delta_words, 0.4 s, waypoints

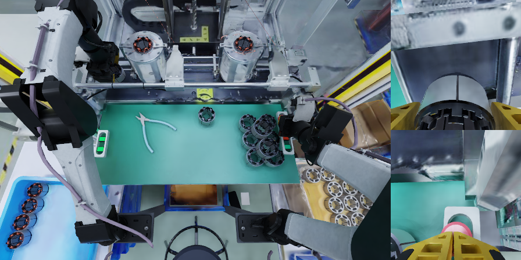R 316 577 254, -4 70 71, 100 6 1, 0. L -285 514 402, -1 100 9, 8 -9 99, 60. Camera 591, 0 94 34, 100 0 0

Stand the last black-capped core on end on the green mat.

R right 1 down 7 near 5 tipnear 2 L up 105 near 20 tipaway 13 ccw 1 tipleft 4 close 41
